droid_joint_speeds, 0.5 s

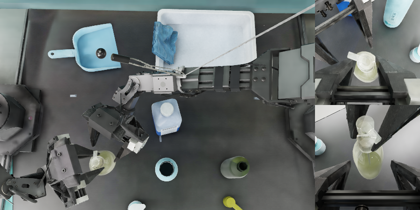R joints -5 42 -18 62 56 -95, -90 144 91, -68 43 -59, 54 84 -1, 64. L joints -45 -9 46 59 51 -106, -121 155 123, 28 -66 -70, -93 -38 -1, 30. Camera -160 5 803, 26 1 -97, 2 -100 -1

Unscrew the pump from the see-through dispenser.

[0.04, 0.07, -0.03, 0.02, -0.05, -0.01, 0.00, 0.00, 0.00, 0.00, 0.00, 0.00, 0.00, 0.78]
